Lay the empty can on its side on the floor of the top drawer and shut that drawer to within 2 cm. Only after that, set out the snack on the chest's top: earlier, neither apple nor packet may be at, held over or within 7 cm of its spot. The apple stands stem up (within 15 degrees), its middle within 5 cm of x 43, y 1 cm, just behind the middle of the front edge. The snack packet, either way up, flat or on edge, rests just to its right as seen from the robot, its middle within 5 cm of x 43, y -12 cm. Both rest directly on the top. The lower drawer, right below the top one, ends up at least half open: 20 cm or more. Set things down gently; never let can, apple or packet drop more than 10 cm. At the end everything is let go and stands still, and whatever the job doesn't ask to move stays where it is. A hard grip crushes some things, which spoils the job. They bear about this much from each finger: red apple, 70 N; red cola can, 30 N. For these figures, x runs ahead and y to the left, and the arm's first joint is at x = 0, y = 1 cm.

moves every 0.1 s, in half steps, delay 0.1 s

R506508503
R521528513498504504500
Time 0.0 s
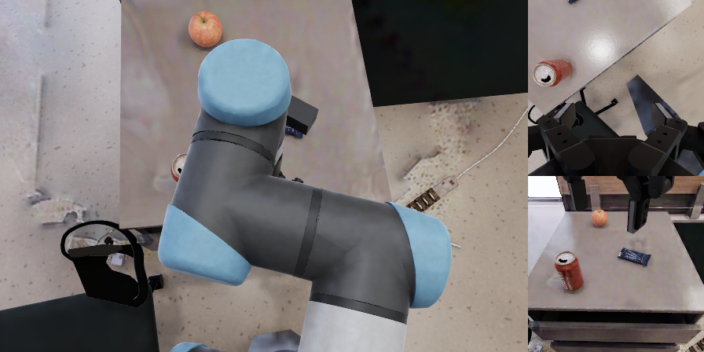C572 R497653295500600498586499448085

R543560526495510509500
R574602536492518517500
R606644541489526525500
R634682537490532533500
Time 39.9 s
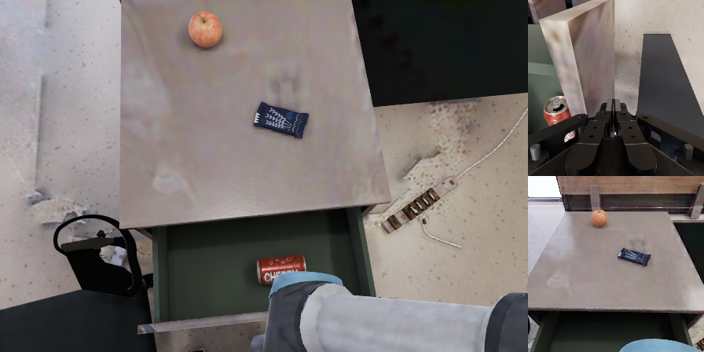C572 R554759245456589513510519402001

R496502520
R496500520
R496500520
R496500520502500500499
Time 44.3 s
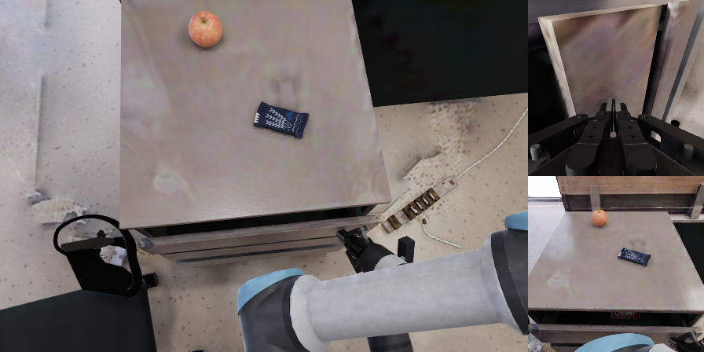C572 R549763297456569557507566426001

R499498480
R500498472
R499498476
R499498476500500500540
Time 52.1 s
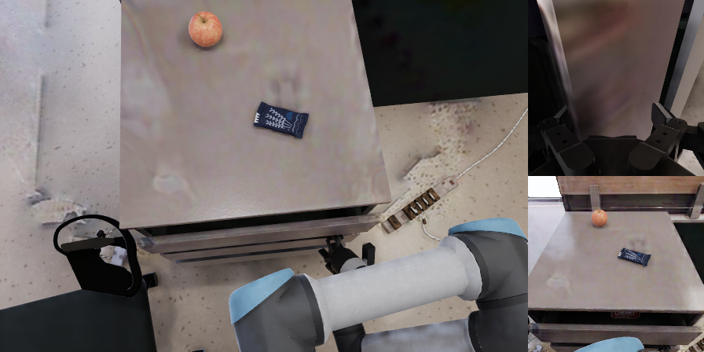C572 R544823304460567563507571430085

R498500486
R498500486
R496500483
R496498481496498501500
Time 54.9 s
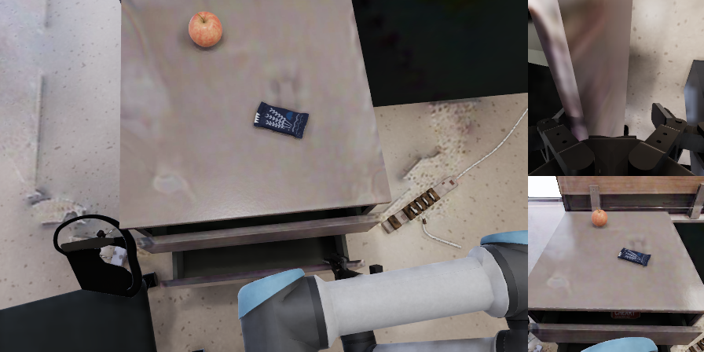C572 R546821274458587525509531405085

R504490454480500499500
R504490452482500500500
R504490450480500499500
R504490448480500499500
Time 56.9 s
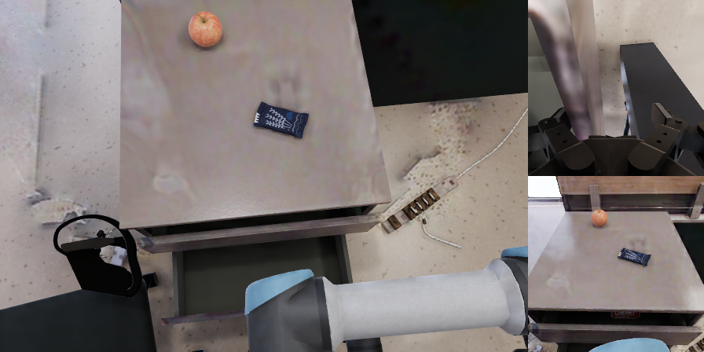C572 R549817246458590489510492401085

R504488454482500500500
R503488464484500500500
R503488472488500500500
R502478486492500501500
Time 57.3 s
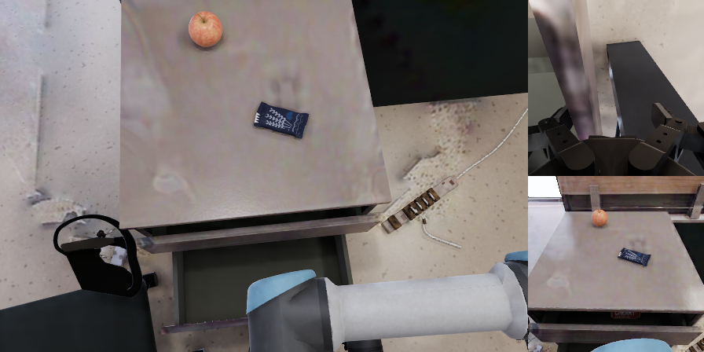C572 R549816241458589482510485402085

R500470496
R499460506
R497454510
R497460510
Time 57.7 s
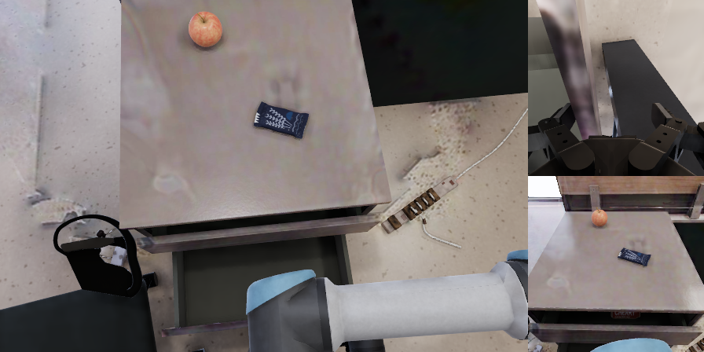C572 R550813241458589481510483402085

R497460512
R496458514
R496456516
R496452518
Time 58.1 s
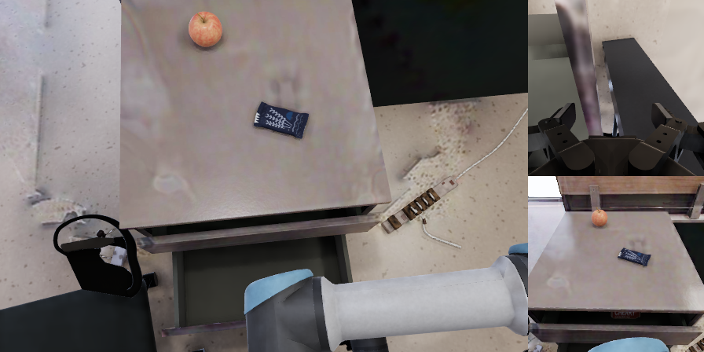C572 R550809242458589480509483402085

R496460514
R497470512
R497480508
R498488504
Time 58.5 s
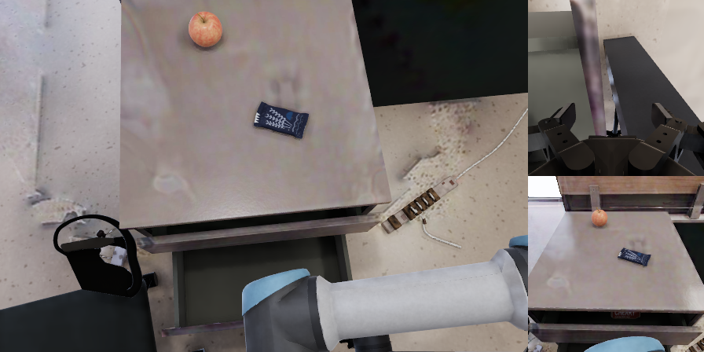C572 R550805244458588480509483402085

R498492502
R498494502
R498496502
R498496500
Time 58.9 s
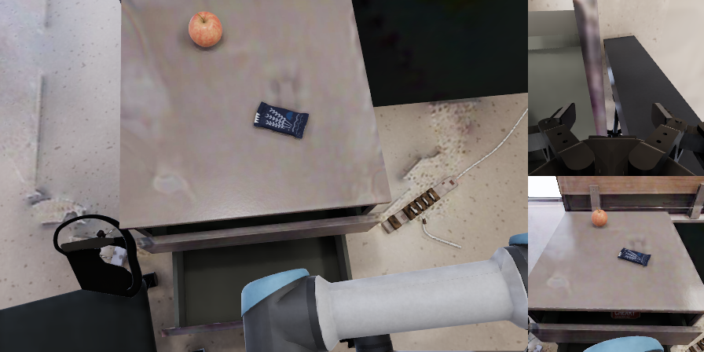C572 R549804244458588480510483402085

hold
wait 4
R504498502
R513488510498500498500
R526472519499502494500
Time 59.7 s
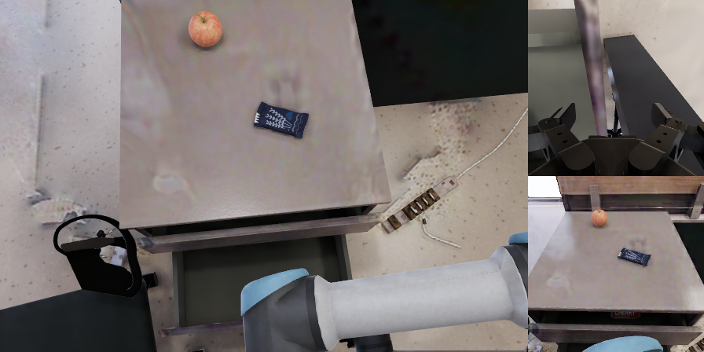C572 R549803244458588480510483402085

R542450534499504492500
R554426549500506488500
R562400564500508486500
R565376579500508484500
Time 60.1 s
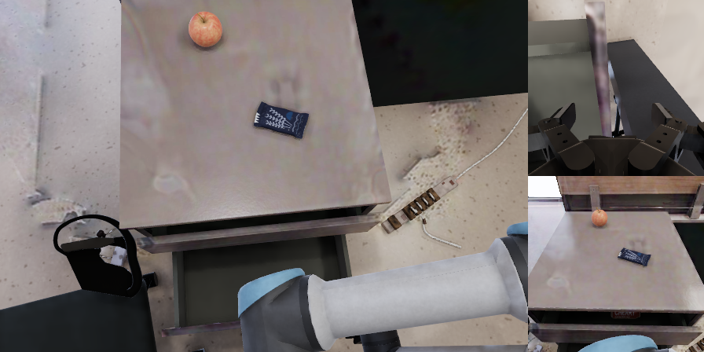C572 R555797248461590480507482402085

R559354590500510482500
R548334601500512482500
R531318607502512480500
R510306610502514480500
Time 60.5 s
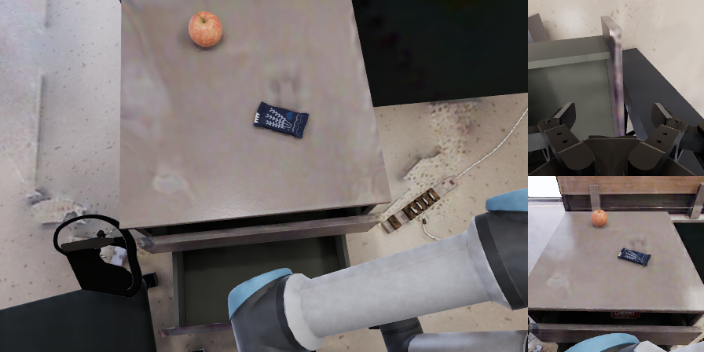C572 R562779259467593482502481402085

R488298609504514480500
R467296605506514483500
R446300596508514483500
R429310584508512485500
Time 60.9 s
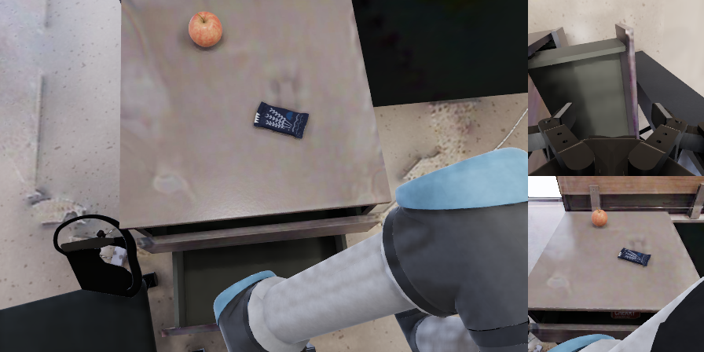C572 R561755272474595485495483402085

R415324568510512487500
R408342555509510489500
R408362541509510491500
R416384530507508493500
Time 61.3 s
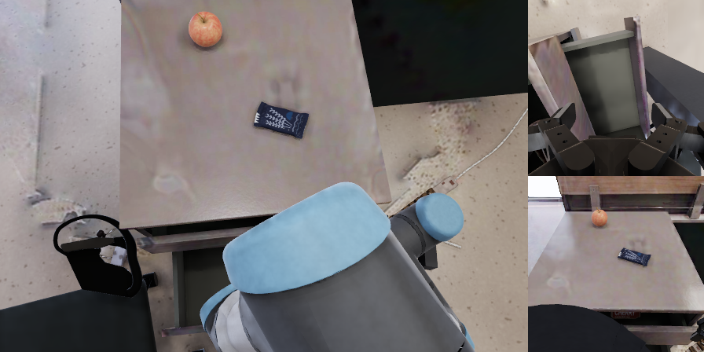C572 R551734280479597490489488401085

R427408521505508495500
R444434513504506497500
R463460507
R477478503
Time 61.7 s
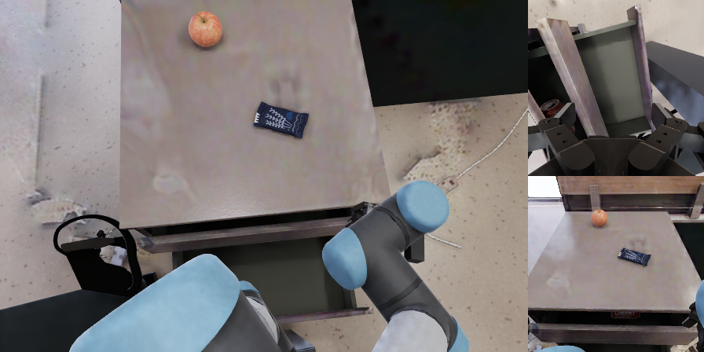C572 R543723283481598493486490402085

R488490502
R494496501
R496498501
hold
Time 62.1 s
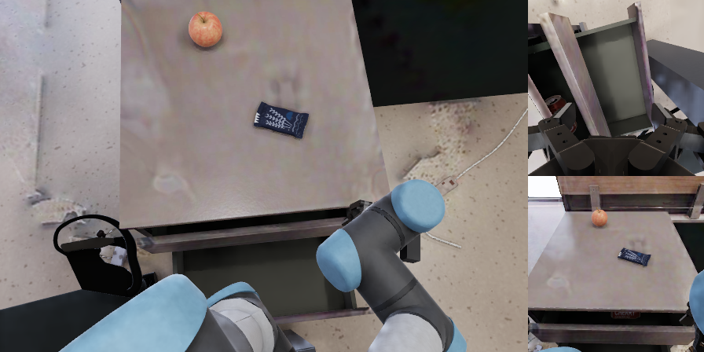C572 R542722283481598494485491402085

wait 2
R501498508
R506492533499502496500
R509484570497504492500
R509474618496506487500
R501468667496508483500
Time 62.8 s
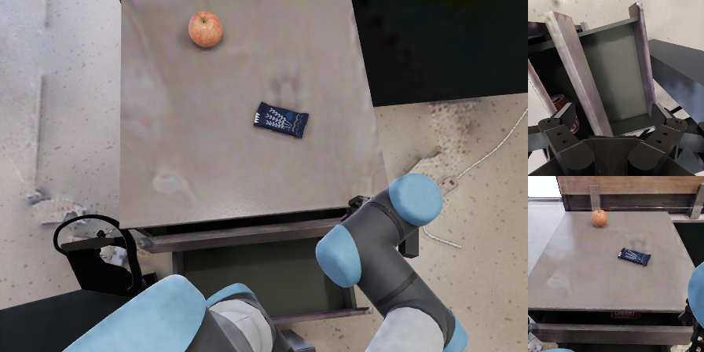C572 R542721288482598493484490402085

R482464711499510480500
R451466748501512478500
R453474700502510482500
R423478714506512483500
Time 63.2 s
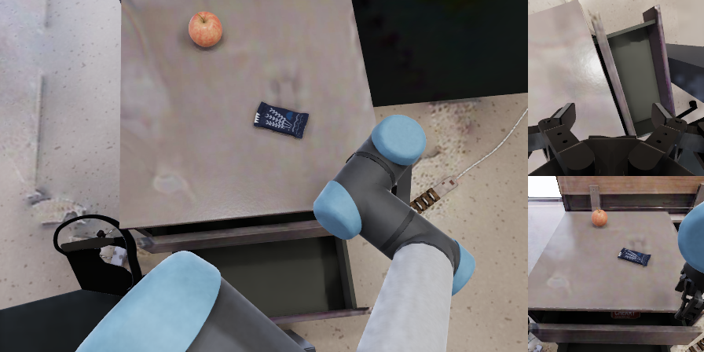C572 R539717312490599493479491403085

R392484716508512483500
R363486723510512483500
R383492675508510487500
R375494662509508489500
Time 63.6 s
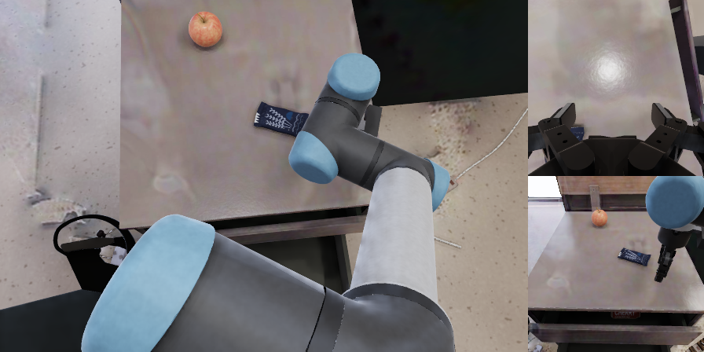C572 R527715337496600496474495404085

R380498636509508491500
R400500608507506493500
R428500576504504497500
R456500547
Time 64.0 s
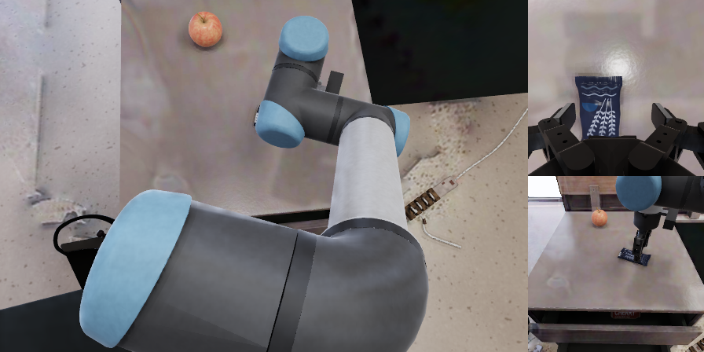C572 R513714352499600499471499404085

R478500528
R492502515
R499502510
R501502506
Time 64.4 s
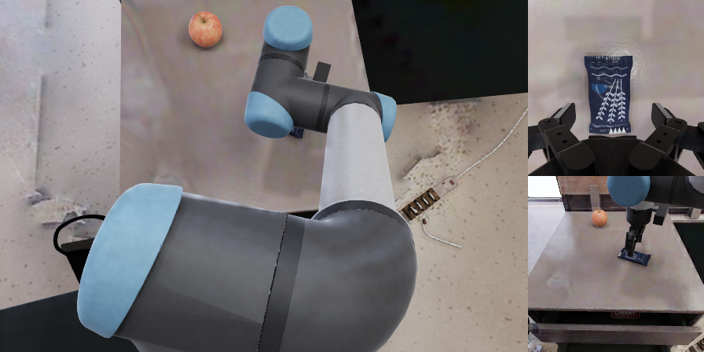C572 R510714355500600499471499404085

hold
hold
hold
hold
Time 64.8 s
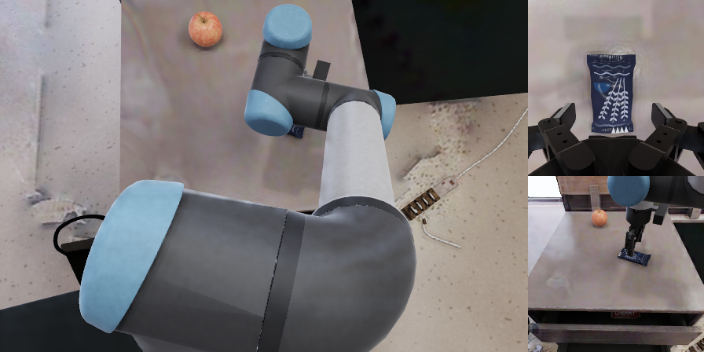C572 R510714355500600499471499404085

hold
R502512498
R502524500
R502534502
R500542502
R500544502
R500542502
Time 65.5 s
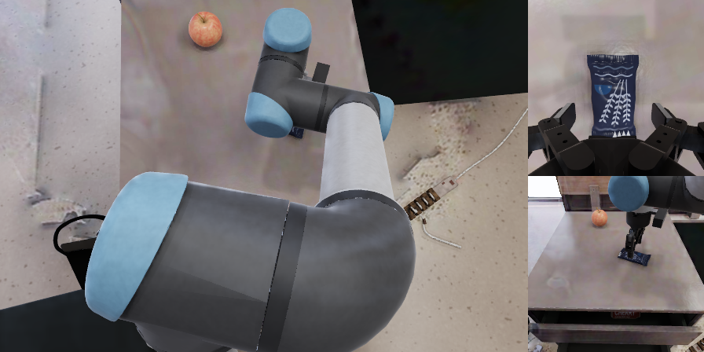C572 R510718356500600500471500404085

R500536500
R498532500
R498530498
R498522498500500500460
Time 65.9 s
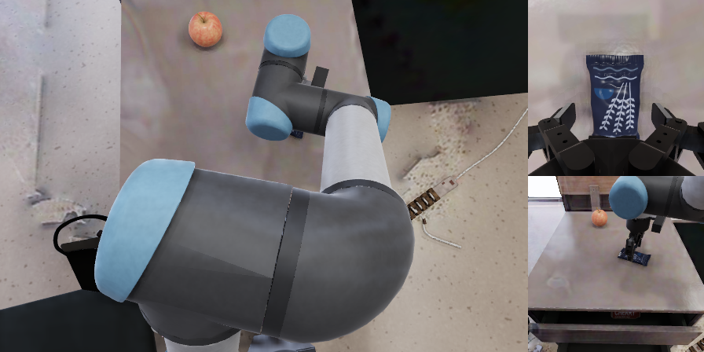C572 R511722356500600500471500404085

R498516498500500500460
R499510496500500500460
R499508496500500500460
R499506496500500500460
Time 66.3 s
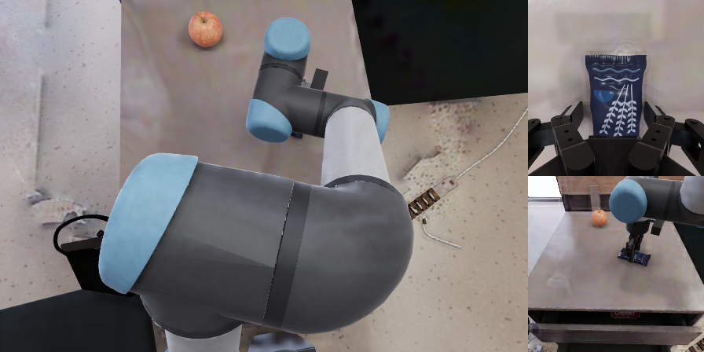C572 R511723357500600500471500404057

R499502496500500500460
R497496494500500500460
R497498494498500500460
R497498494
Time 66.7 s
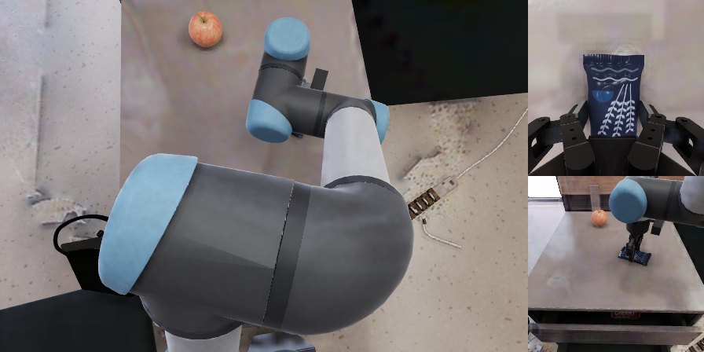C572 R511723357500600500471500404056

R497498494
R497500494
R497502494498500500460
R497502494498500500460
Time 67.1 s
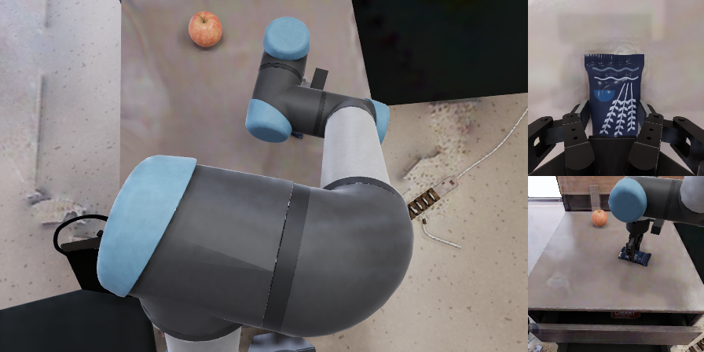C572 R511723357500600500471500404052

R499502494500500500460
R499502494
R499502494
R499502496
R499502496
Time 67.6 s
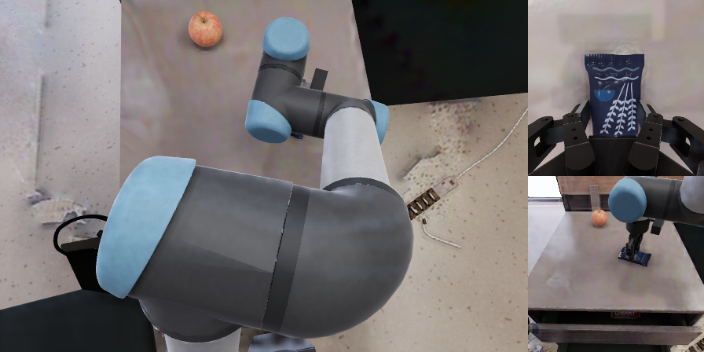C572 R511723356500600501471501404052

R499490496
R499478496
R499466496
R499458496498500500460
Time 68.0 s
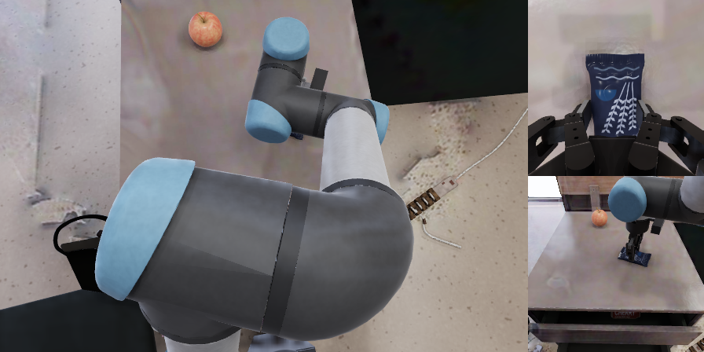C572 R510721356500600500471500404044

R498452498498500500460
R498460500500500500464
R498472500500500500475
R498482502500500500481
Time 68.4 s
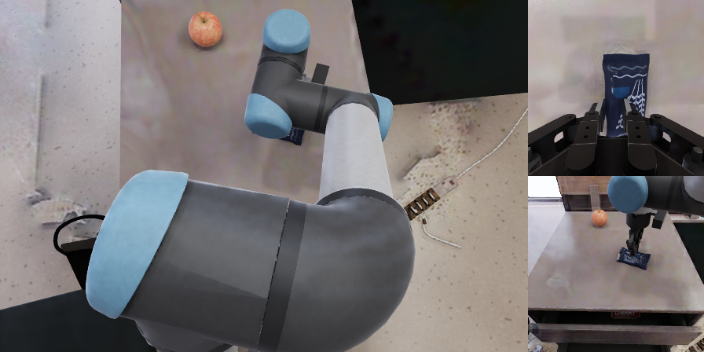C572 R510717356500600499471499404017

R500488502502500500483
R500490504502500500484
R500492504502500500485
R500494504502500500485
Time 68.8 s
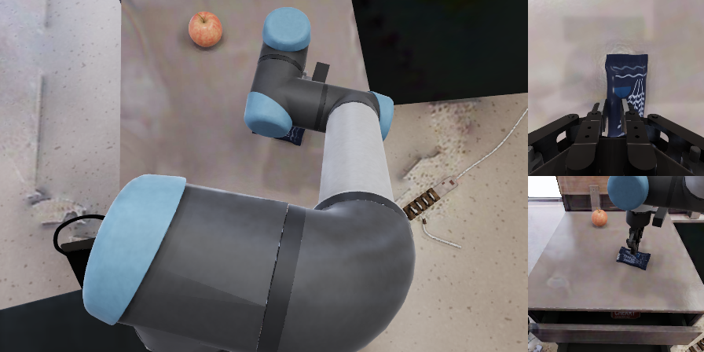C572 R510716355500600499471499404015

R500494502
R500496502
hold
hold
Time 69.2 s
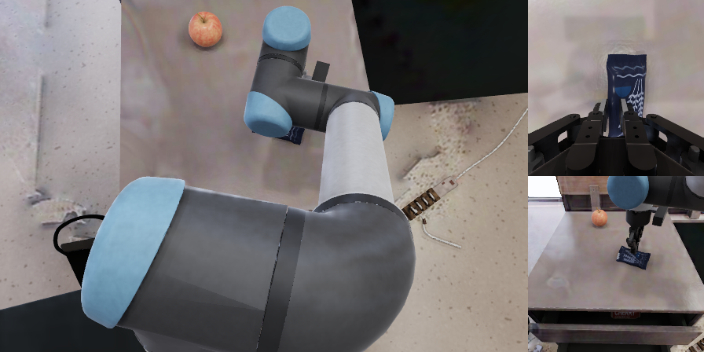C572 R510715356500600500471500404013

hold
hold
R500502500500500500540
R500502500500500500540
R500502500500500500540
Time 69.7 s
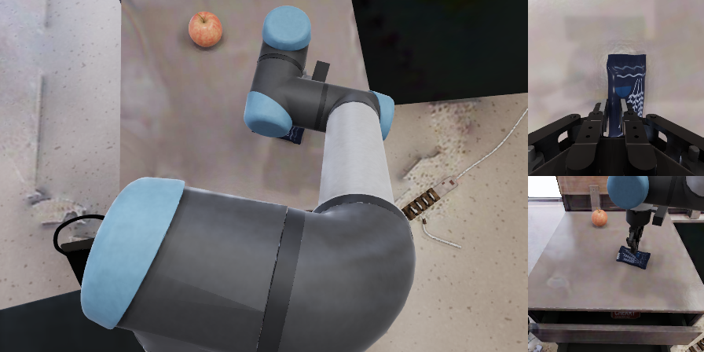C572 R510715356500600500471500404012

R500502500500500500540
R500502500498500500540
R500502500498500500540
R500502500498500500532
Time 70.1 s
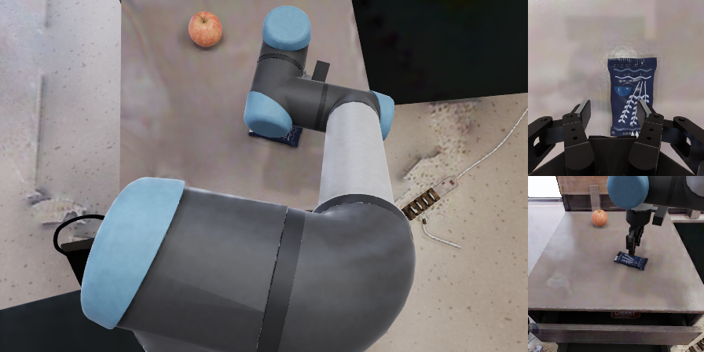C572 R510715356500600500471500404053

R500502498498500500532
R500502498500500500520
R500502498500500500506
hold
